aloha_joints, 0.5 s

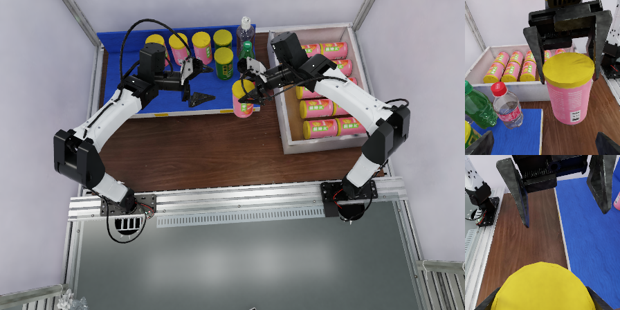R joints 39 99 94 -39 -43 -27, 281 -27 277, -1 86 -52, 99 -4 -10, 69. L joints -30 93 76 -13 54 29, 311 68 280, 5 -95 -30, -100 -3 -7, 92. Camera -181 21 1031, 32 -1 -95, -6 -100 -1
[-0.517, 1.627, 1.321, -0.221, 0.939, 0.510, 0.99, 0.677, 1.732, 1.642, -0.680, -0.748, -0.464, 0.75]

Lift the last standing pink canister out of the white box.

[-0.556, 1.638, 1.332, -0.282, 0.985, 0.507, 1.00, 0.712, 1.686, 1.580, -0.472, -0.715, -0.400, 0.63]
